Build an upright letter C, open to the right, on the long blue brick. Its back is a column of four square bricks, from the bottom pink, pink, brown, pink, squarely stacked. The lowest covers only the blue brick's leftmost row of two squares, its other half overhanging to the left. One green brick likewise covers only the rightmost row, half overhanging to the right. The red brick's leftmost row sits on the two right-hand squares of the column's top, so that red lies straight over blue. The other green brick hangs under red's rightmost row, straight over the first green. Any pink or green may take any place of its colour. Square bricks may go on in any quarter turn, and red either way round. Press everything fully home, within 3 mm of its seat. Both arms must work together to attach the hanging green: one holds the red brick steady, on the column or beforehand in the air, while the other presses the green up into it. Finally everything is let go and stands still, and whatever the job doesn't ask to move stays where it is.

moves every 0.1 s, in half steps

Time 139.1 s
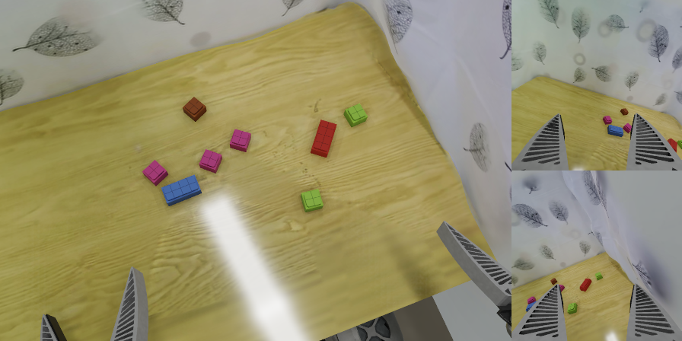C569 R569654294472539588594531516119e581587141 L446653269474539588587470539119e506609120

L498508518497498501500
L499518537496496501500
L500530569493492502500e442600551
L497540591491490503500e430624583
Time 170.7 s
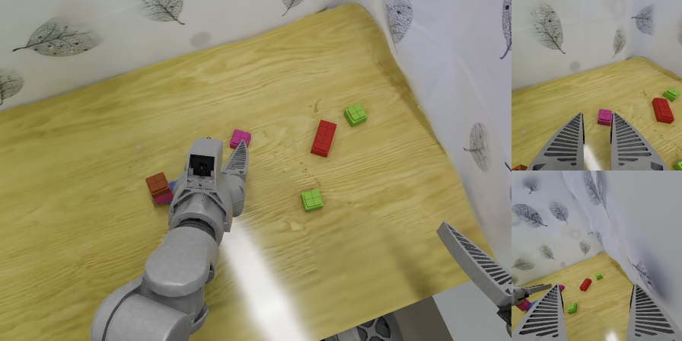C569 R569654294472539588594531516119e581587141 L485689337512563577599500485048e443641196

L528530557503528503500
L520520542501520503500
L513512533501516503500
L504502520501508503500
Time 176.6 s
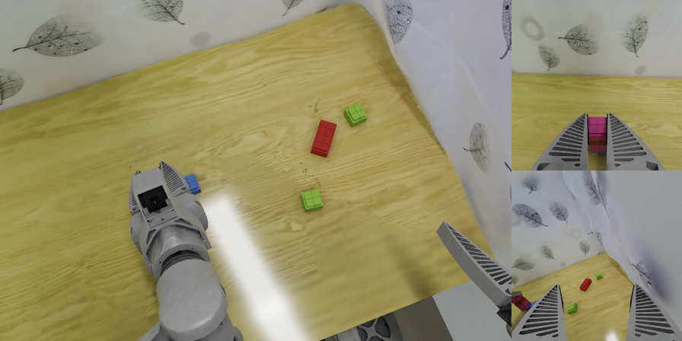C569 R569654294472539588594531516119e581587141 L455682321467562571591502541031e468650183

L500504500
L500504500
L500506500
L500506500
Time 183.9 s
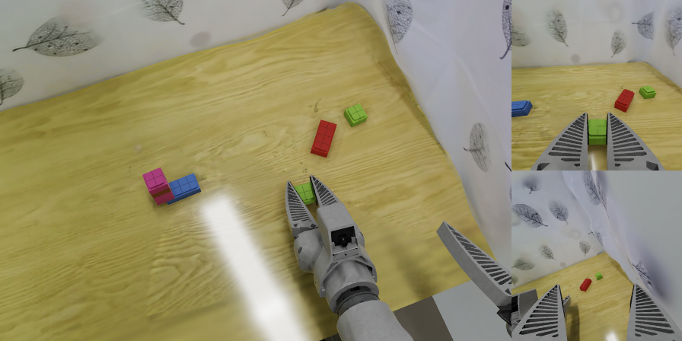C569 R569654294472539588594531516119e581587141 L514694321477552582597501526032e482650183

L390486518500490500490e491500476
L371490523500488500490e491498476
L375494518501488498490
L385492521501490498490
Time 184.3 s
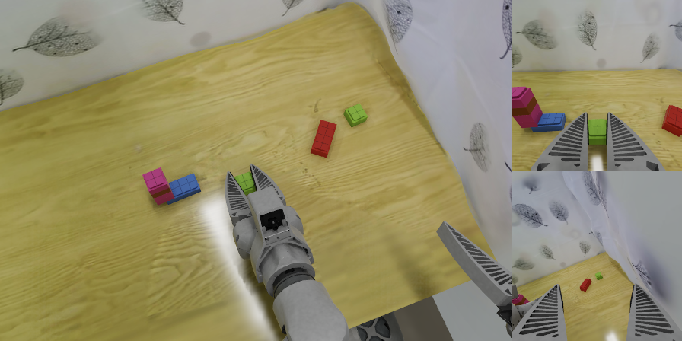C569 R569654294472539588594531516119e581587141 L488693325470552580594502534032e478650180

L393492521500492500490
L412494519502494501490
L426500517502496501490
L457512512e494500500
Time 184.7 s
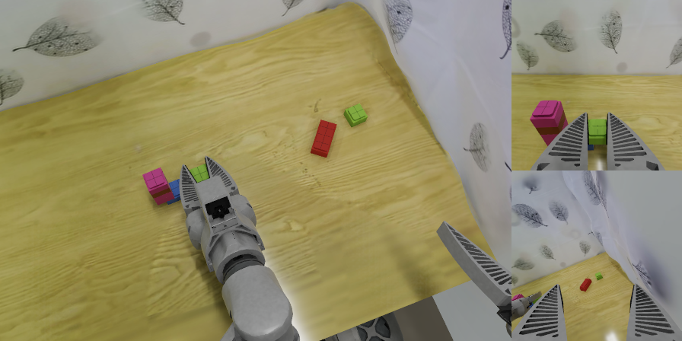C569 R569654294472539588594531516119e581587141 L470693328466552579592502538032e473650181

L479520506501498498490e503500499
L497514501
L500506500
hold
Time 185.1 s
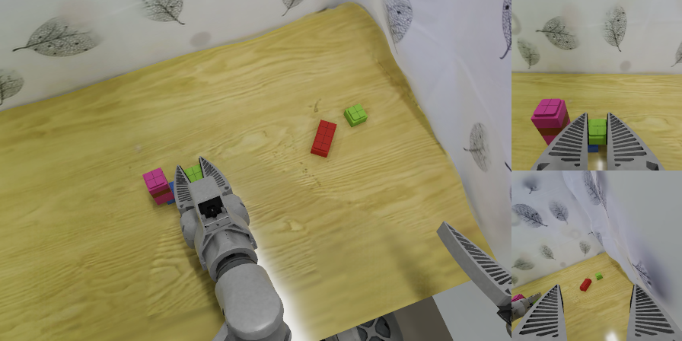C569 R569654294472539588594531516119e581587141 L469695328466552578592502539032e473650181

hold
L502502501
L502506501
L502504501
hold
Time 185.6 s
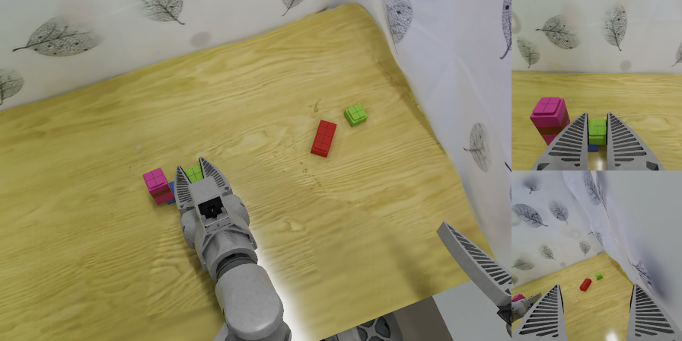C569 R569654294472539588594531516119e581587141 L469695328466552578592501539032e473650181

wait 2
L502504501
L502506501
L500506500
L500504500
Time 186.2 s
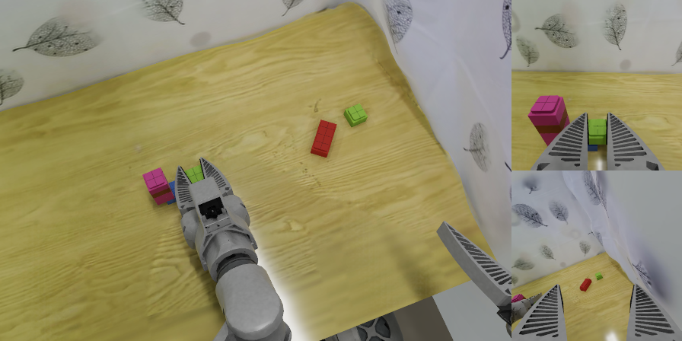C569 R569654294472539588594531516119e581587141 L469696329466552578592501539032e473650181

L500504500
L500506500
L501508498
L501508498
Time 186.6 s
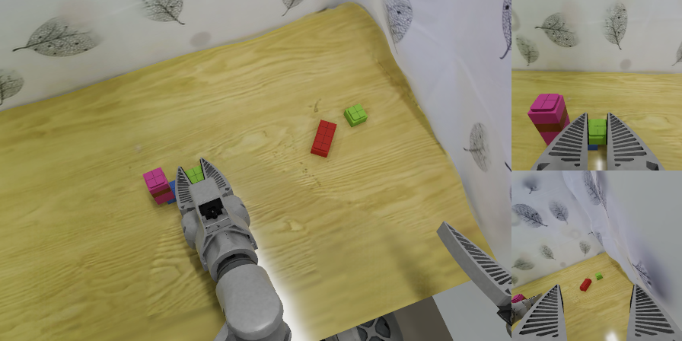C569 R569654294472539588594531516119e581587141 L469697329466552578592501539032e473650181

L501508498
L501506498
L501506496
L501506496
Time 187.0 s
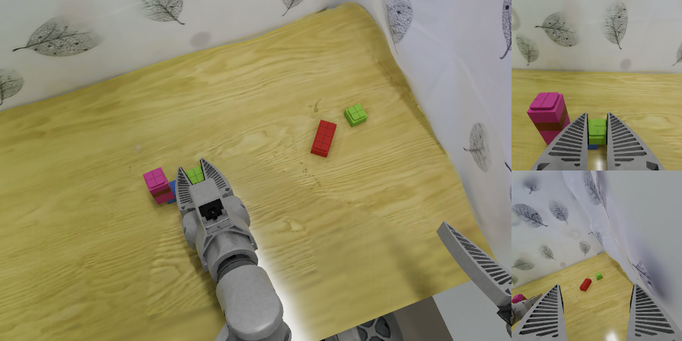C569 R569654294472539588594531516119e581587141 L469697329466552579592500540032e473650180

L501506496
L501506496
L501506496
L501506496
L501506496
L501506496
L501506496
L500500500
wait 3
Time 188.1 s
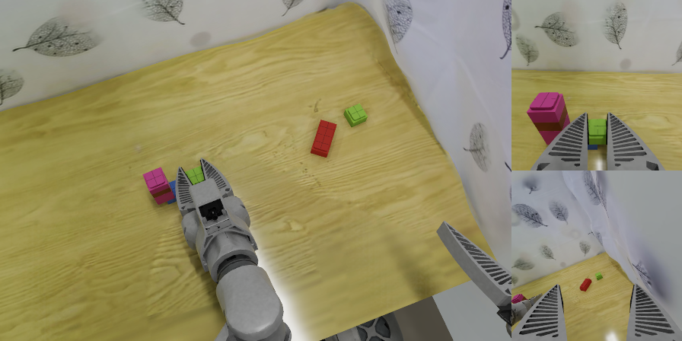C569 R569654294472539588594531516119e581587141 L469697329466552579592501539032e473650180

hold
L501500498500500500518
L501502498500500500518
L500500500500500500517
hold
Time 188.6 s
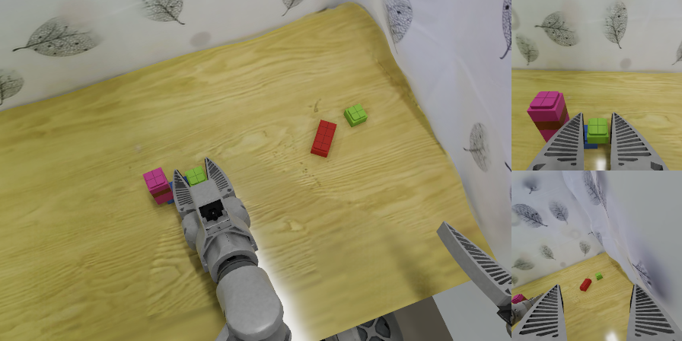C569 R569654294472539588594531516119e581587141 L469698328466552578592501539048e473650180

hold
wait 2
L502486494
L504472489
L507464483
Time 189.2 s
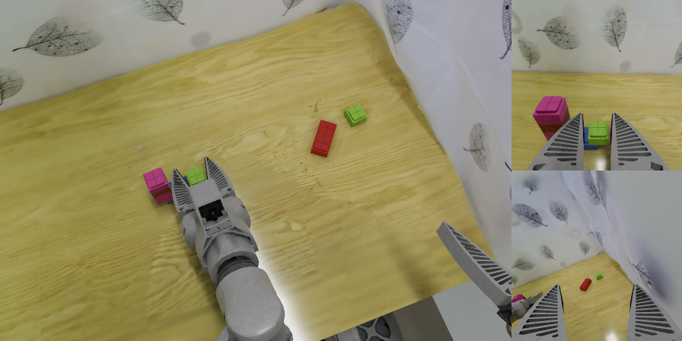C569 R569654294472539588594531516119e581587141 L469694327466552579592501539048e474650179

L509462484
L515464484500502500500
L524464484500504500500
L555470486499516502500
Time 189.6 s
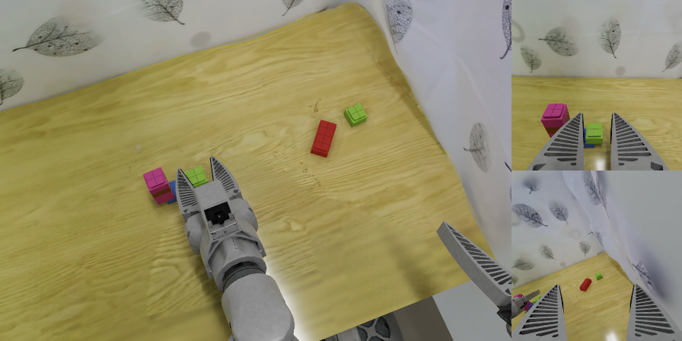C569 R569654294472539588594531516119e581587141 L474687325468552580593501536048e474650178

L579476489497524503500
L602488494495534503500
L616492503492538504500
L618502524484540503500
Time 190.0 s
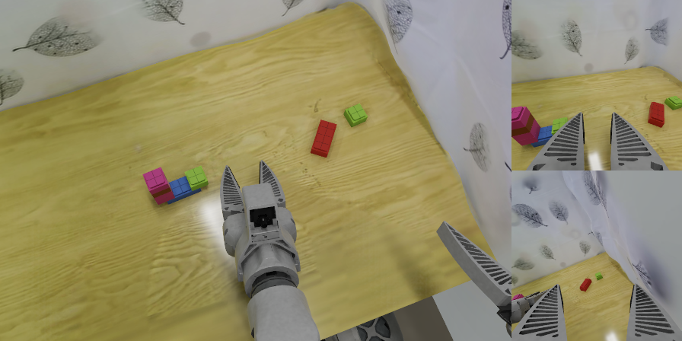C569 R569654294472539588594531516119e581587141 L495686324487556582599504513048e471650182

L615506542478542504500
L603508559472538502500
L596512570468536503500
L582508574468532501500
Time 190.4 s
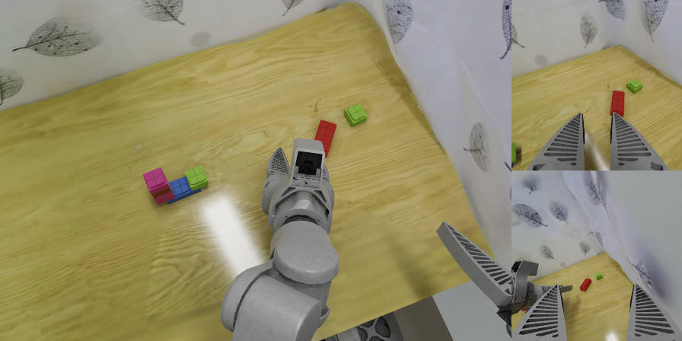C569 R569654294472539588594531516119e581587141 L517691333508572568599504485048e472646208

L568504571472528502500
L536502566477520506500
L517500560481514507500
L514500544488510505500
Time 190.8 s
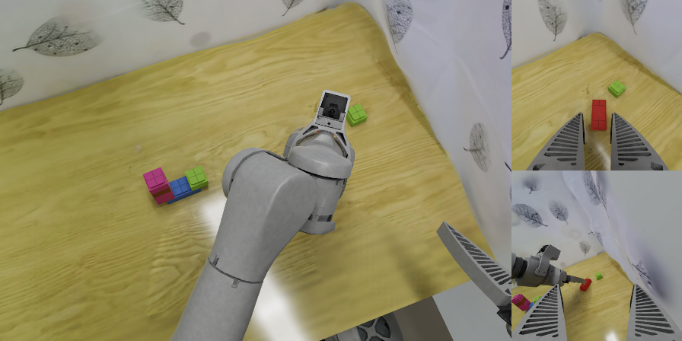C569 R569654294472539588594531516119e581587141 L527693343516583554596501470048e466632235

L515496532492508504500
L512496516496504501500e492466533
L506494506e489482515
L491498508
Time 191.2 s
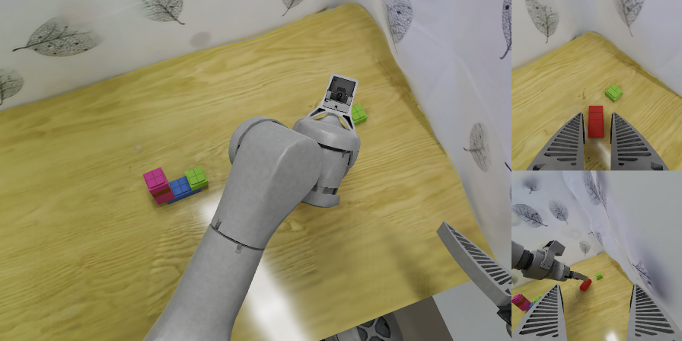C569 R569654294472539588594531516119e581587141 L529693346517585551595501468048e465626242

L494500505
hold
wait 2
L501516504
L502530507
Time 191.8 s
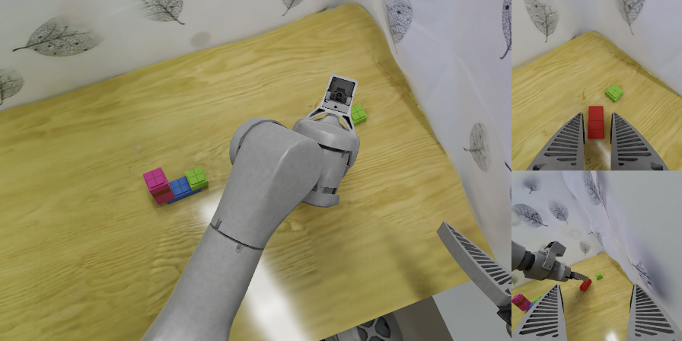C569 R569654294472539588594531516119e581587141 L529695346517585551595501467048e464625243

L498540512
L498540514e481480513
L496532511e479480514
L485518514
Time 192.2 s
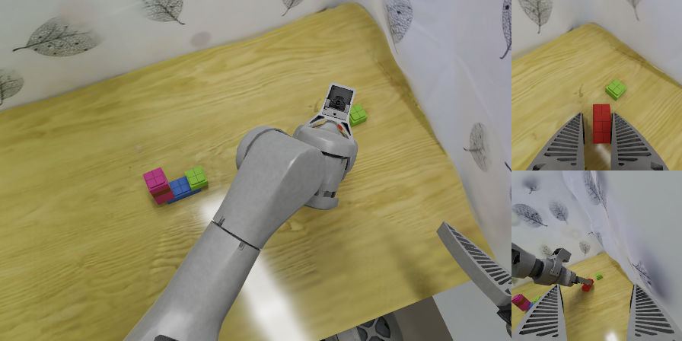C569 R569654294472539588594531516119e581587141 L530702348517585551595501468048e462623245

L491508508
hold
L499500502502500501460
L499500502502500501460
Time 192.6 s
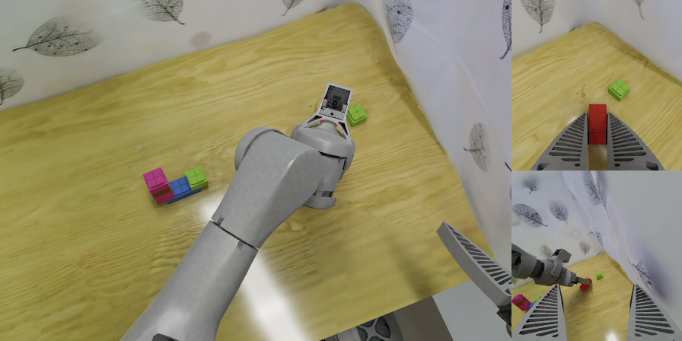C569 R569654294472539588594531516119e581587141 L529703348516584551595501468031e462622245

L499500502500500500470
L500500500500500500470
L500500500500500500470
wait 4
L501488498
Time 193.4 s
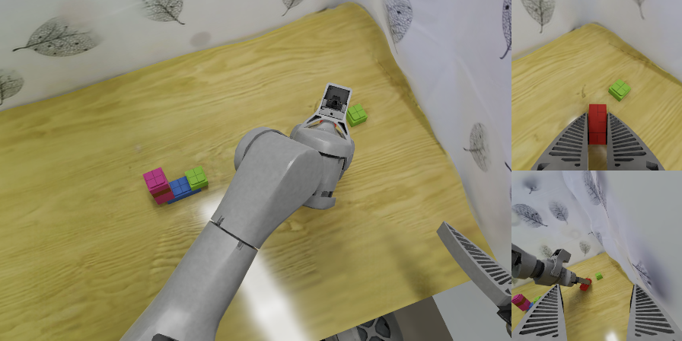C569 R569654294472539588594531516119e581587141 L529702349516584551595501468031e462622245

L501476498
L501468498500502500490
L499466497500504500490e480482511
L482470503500510500490e457464516
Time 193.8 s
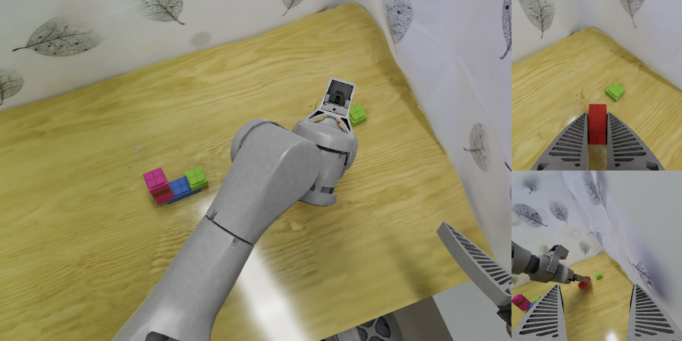C569 R569654294472539588594531516119e581587141 L529697347518585550594501465031e459620246

L457474516502514501490
L437480522502522501490
L424486522502528501490
L404484533503528503490
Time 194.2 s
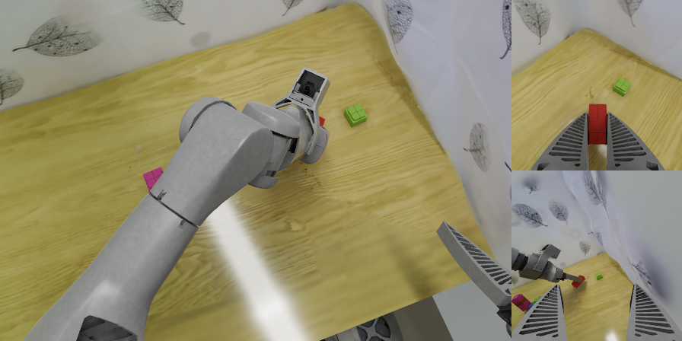C569 R569654294472539588594531516119e581587141 L520696349527585546586500449031e447608249

L398482538503530503490
L396482539504532501490e445400514
L395480541504532501490
L398480544504530501490
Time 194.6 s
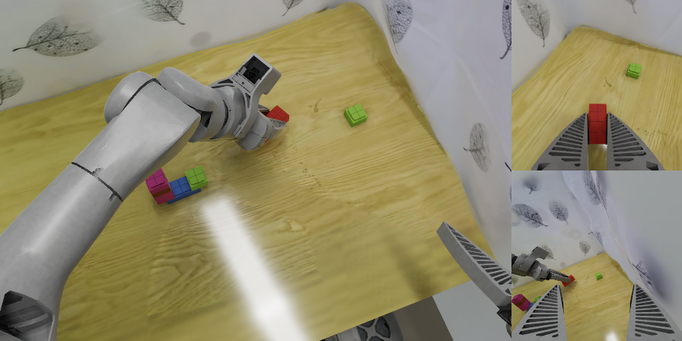C569 R569654294472539588594531516119e581587141 L502696353537585537571500429031e438592252

L408484540504530499490
L420494534504526499490
L432502529502524501490
L458512520502518501490
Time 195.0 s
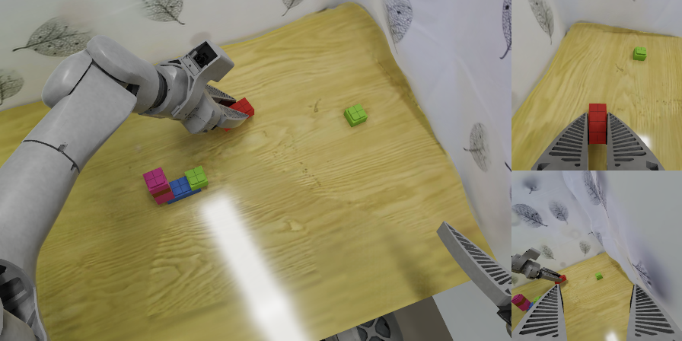C569 R569654294472539588594531516119e581587141 L487697358544585531557501417031e443586256

L474518517503512499490e555510525
L489524507501506498490
L502528501
L504520499
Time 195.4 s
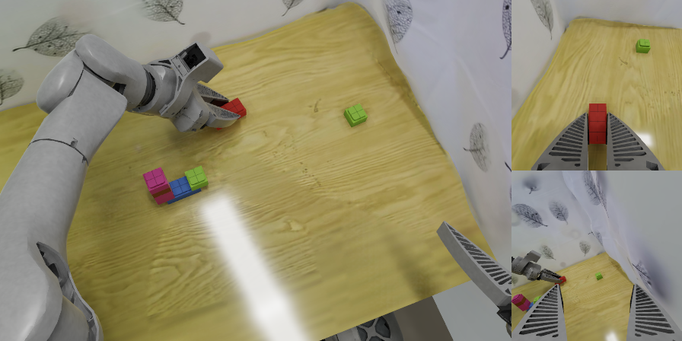C569 R569654294472539588594531516119e581587141 L484701360545584529553501415031e451588260

L504516499
L502508501
hold
hold
